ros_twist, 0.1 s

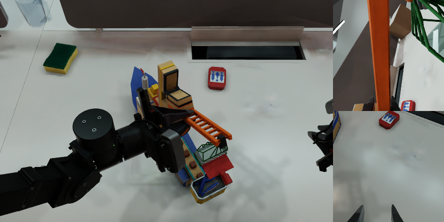R 323 -305 189, 65 40 -64, 53 -85 1, 27. L 324 -40 232, 48 -88 -3, -46 -21 -86, 15. Camera -3 -8 719, 57 2 -82, 3 -100 0

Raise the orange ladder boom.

right_twist: {linear: {x: 0.000, y: 0.000, z: 0.000}, angular: {x: 0.00, y: 0.00, z: 0.00}}
right_gripper: {position: 0.028}
left_twist: {linear: {x: 0.018, y: 0.008, z: 0.038}, angular: {x: -0.17, y: 0.32, z: 0.00}}
left_gripper: {position: 0.014}
